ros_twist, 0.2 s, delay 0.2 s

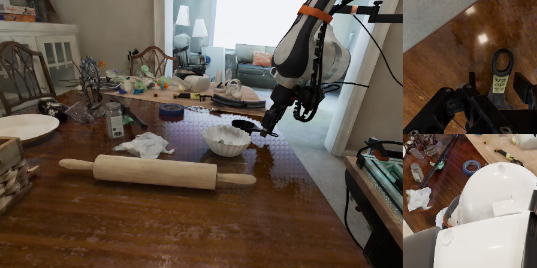R 383 -238 36, 19 -11 -97, 41 91 -2, 51. Camera 464 515 332, 17 -90 -41, -97 -22 7

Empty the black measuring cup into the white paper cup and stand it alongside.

twist: {linear: {x: -0.045, y: -0.113, z: 0.169}, angular: {x: 0.02, y: 0.01, z: 0.00}}
gripper: {position: 0.087}
